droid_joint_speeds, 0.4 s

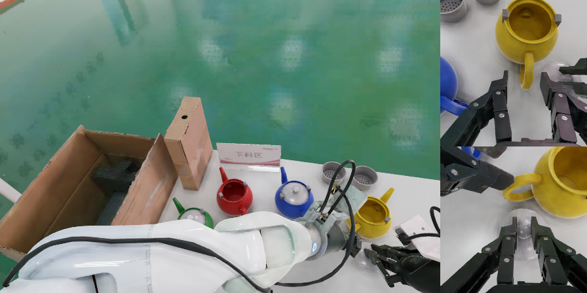R joints 70 -44 -81 73 -88 -23 57, 499 -159 65, 46 45 -76, 68 -73 -2, 17. L joints -71 80 77 -79 153 50 -132, 525 -94 96, 52 -42 -75, -55 -83 8, 39. Camera 204 34 734, 60 29 -75, 30 -95 -13

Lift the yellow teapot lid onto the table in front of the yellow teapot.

[-0.13, -0.12, 0.08, -0.22, 0.21, 0.04, -0.36, 1.00, -0.07, -0.07, 0.06, 0.06, -0.18, -0.10, 0.10, 0.59]
